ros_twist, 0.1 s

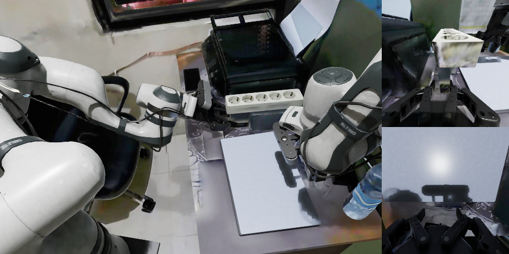R 348 -217 30, 3 -10 -99, 96 27 0, 89. L 527 13 24, 18 -87 -46, -98 -19 -1, 45. Camera -103 -2 704, 64 18 -75, 17 -98 -9

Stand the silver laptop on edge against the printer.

right_twist: {linear: {x: 0.000, y: 0.000, z: 0.000}, angular: {x: 0.00, y: 0.00, z: 0.00}}
right_gripper: {position: 0.089}
left_twist: {linear: {x: -0.003, y: 0.001, z: -0.001}, angular: {x: 0.00, y: 0.00, z: 0.00}}
left_gripper: {position: 0.045}
